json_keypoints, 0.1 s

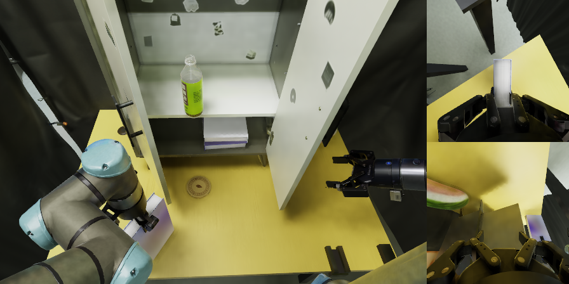R 469 -344 301, 40 72 -57, -87 49 0, 88. L 347 193 252, 0 1 -100, 53 85 1, 33. Camera 85 9 932, 62 -2 -78, -3 -100 1
{"right": {"points": [420.3, -429.8, 369.6, 515.6, -370.1, 301.4, 421.8, -317.4, 301.3]}, "left": {"points": [347.6, 192.5, 371.9, 361.5, 216.2, 252.1, 333.3, 170.8, 251.8]}}

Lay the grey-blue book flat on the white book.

{"right": {"points": [420.2, -429.7, 369.5, 515.5, -370.0, 301.3, 421.6, -317.3, 301.3]}, "left": {"points": [348.0, 191.6, 380.3, 353.4, 200.6, 260.4, 342.7, 183.7, 260.3]}}
